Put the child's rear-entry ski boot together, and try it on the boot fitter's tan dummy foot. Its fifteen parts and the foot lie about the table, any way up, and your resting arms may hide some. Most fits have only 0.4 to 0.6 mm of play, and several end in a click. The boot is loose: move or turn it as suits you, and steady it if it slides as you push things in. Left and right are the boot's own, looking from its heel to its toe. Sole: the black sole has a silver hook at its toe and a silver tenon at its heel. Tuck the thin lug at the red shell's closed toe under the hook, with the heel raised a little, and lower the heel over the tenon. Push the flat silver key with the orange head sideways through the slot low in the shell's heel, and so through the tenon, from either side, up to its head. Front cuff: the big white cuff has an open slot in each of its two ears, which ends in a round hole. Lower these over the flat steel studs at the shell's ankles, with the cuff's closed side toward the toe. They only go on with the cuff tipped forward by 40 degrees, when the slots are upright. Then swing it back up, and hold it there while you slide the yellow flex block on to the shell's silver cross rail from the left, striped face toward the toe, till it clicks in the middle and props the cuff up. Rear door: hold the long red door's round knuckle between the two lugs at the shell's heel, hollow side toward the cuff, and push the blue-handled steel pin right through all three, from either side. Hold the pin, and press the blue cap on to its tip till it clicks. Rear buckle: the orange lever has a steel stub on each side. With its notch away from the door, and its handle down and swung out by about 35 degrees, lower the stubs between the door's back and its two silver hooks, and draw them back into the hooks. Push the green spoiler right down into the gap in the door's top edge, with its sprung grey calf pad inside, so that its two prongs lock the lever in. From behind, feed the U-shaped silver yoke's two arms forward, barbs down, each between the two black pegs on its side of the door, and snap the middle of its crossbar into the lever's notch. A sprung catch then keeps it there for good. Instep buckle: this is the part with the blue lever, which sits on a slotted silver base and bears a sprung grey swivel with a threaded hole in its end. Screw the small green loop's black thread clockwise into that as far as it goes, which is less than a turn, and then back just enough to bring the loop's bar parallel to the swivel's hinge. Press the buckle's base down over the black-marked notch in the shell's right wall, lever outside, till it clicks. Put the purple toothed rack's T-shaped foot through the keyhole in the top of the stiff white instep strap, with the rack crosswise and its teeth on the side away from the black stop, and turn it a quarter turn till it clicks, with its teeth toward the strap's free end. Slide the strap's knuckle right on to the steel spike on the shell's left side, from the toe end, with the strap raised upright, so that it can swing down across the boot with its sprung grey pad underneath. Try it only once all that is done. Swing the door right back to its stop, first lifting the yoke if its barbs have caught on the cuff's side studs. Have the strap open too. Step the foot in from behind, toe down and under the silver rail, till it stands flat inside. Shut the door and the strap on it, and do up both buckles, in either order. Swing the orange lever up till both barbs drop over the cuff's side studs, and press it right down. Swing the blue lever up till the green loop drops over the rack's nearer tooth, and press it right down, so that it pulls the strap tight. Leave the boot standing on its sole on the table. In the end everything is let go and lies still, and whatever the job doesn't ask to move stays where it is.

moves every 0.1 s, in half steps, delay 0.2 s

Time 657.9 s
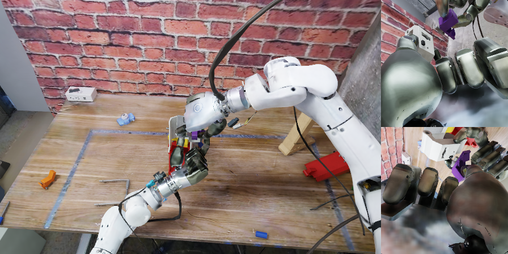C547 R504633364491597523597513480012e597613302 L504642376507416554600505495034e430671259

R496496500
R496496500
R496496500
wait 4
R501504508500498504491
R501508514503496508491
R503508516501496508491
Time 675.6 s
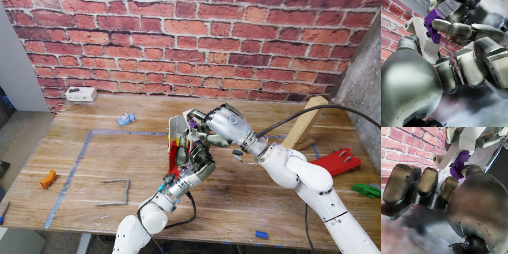C547 R501632374417540539520587454013e597650264 L504642379489418557599496512032e441672253

R500502500495510520490 L504500498
R500504498497504508490 L504500496
L506498496502502500473
L506498496502502500473
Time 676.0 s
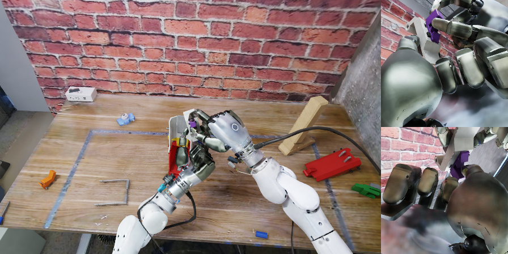C547 R501632374415529544505587452013e593656259 L504643379489418557599496513030e441672253

L506498498500502500473
L506498498
L506496498
L506496498
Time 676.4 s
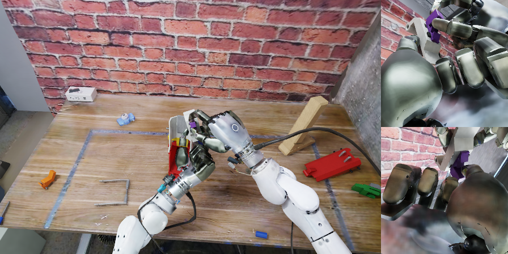C547 R502632374415529545505587451013e593656258 L504643379489418557599495513030e441672253

L506496498
L506496498
L506496498
L506496496
L504498496
L504498498
L504498498
L504500498502502500525
L502500500502502500525
L502500500500502502522
R500494500 L496508504
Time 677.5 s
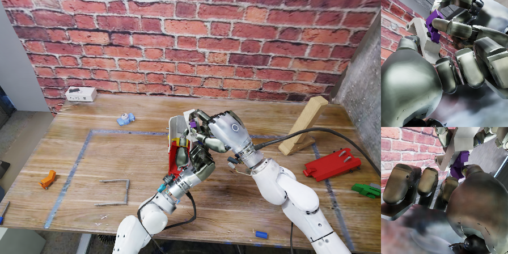C547 R501633374416530545505587451013e592656258 L505641379489418556599495511046e441672254

R502496504505502508490 L492510505
R504498506507504516490 L492510505
R504504506507504520490 L492512505
R502506506507504520490 L492512507
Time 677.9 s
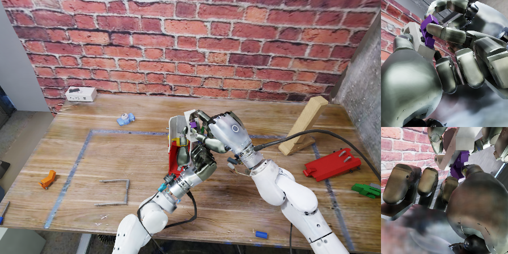C547 R502632375415525547500588453013e591657258 L505641378490417556599495511049e441672254

R503506508507504520490 L492512507
R503504508507506520490 L492512507
R500500504503504512490 L492512507
L492512507
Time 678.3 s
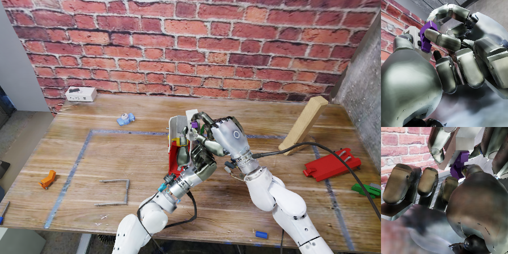C547 R503634376415511551486590458013e586661258 L505641378490418556599495511049e440672254

R500496500 L494512504498498500493
R500494500 L494510504498498500493
R500494500 L496508502
R500494500 L498506502
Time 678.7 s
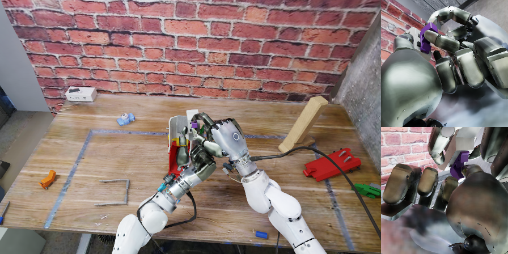C547 R503635376415510551485590458013e584661258 L505641379490418556599495511045e440672254

R502494500 L498506502
R502496500 L498506502
R500496500 L498506502500498500460
R502496500 L498504502500498500460
R500496498 L504502498500502502470
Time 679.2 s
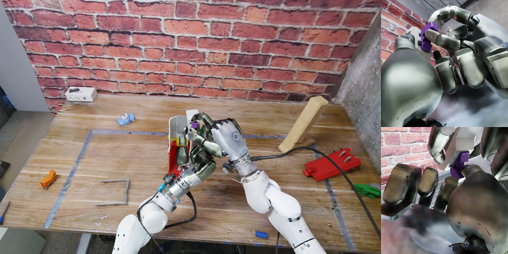C547 R503635376415510551485589458013e584661258 L503642379489418556599495512033e440672254

R500494498 L504502498500502500470
R500494500 L504502498500502500470
R500494500 L504502500
R502494500 L506502500
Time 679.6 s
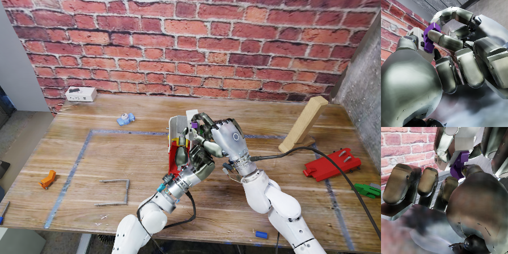C547 R503635376415510551485589458013e584661258 L503642379489418556599495512033e440672254

R502494500 L506502498
R500494498 L504502498
R500494498 L504502498
R500494500 L504502498
R500494500 L504502498
R500494498 L504502498
R500494498 L504502500
R500494500 L504502500
R500494500 L504502500
R500494498 L504502498
R500494498 L504500498
R500496500
R500498500
R500498500502498502515
R498496500502498500515
R498496500502500500512
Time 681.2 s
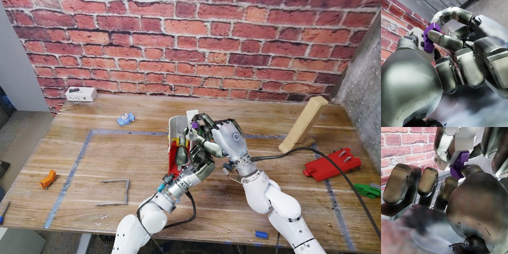C547 R503635377414509551485589458017e584661258 L504642379490418556599495511033e440672254

hold
L496498502
L496498502
L496498502
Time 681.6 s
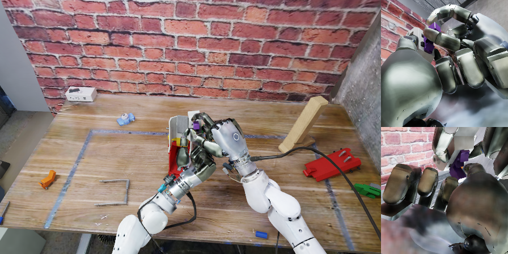C547 R503634376414509551485590459023e584661258 L505643379490418556599495511033e440672254

R504498498500500500507 L496498502
R508500495500500500507 L496498502
R506500498
R506502500
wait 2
